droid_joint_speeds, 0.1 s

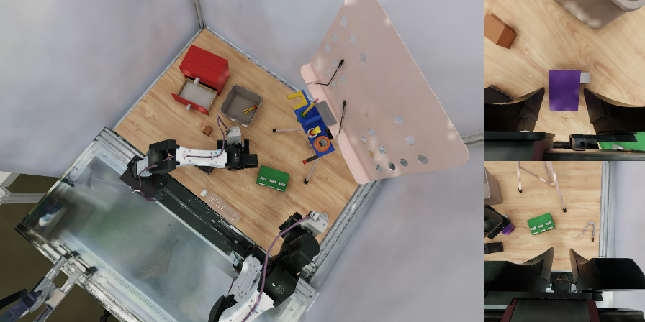R joints -4 53 76 -65 -4 -3, 221 -313 286, 74 1 -67, 1 -100 0, 34. L joints -50 123 93 -59 -38 -90, 324 41 33, 48 39 -79, 64 -77 1, 86. Camera 170 -107 1087, 13 8 -99, 60 -80 1

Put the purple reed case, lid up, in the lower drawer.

[0.00, 0.00, 0.00, 0.00, 0.00, 0.00, 0.63, 0.00, 0.00, 0.00, 0.00, 0.00, 0.00, 0.05]
